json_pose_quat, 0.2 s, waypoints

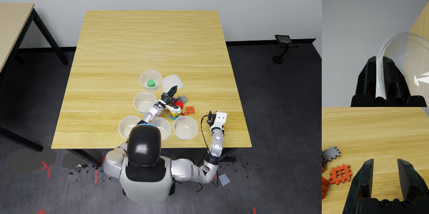R 330 -334 132, 96 -6 -27, -6 -100 -1, 30. L 441 -120 196, 78 -59 20, 12 -17 -98, 9. Camera -119 -49 1028, 46 1 -89, 4 -100 1
{"right": {"position": [0.330, -0.334, 0.132], "rotation": [0.014, 0.798, -0.027, 0.602], "gripper": 0.030}, "left": {"position": [0.441, -0.120, 0.196], "rotation": [0.325, -0.300, 0.557, -0.703], "gripper": 0.009}}

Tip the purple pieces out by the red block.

{"right": {"position": [0.330, -0.335, 0.132], "rotation": [0.015, 0.796, -0.026, 0.605]}, "left": {"position": [0.442, -0.118, 0.197], "rotation": [0.324, -0.307, 0.552, -0.705], "gripper": 0.004}}
